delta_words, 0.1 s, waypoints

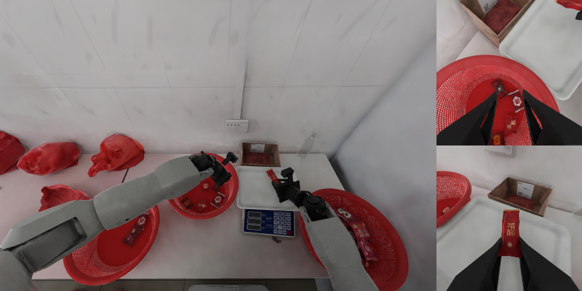R 266 685 373, -30 55 78, 93 -2 38, 27. L 27 669 397, 39 87 29, 59 1 -81, 46. Base. Camera 820, 0 75 66, 100 0 0

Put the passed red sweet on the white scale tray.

R right 13 down 4 away 3 cw 8 close 7 L left 14 down 8 away 2 tipnear 1 ccw 8 open 1 B499500500
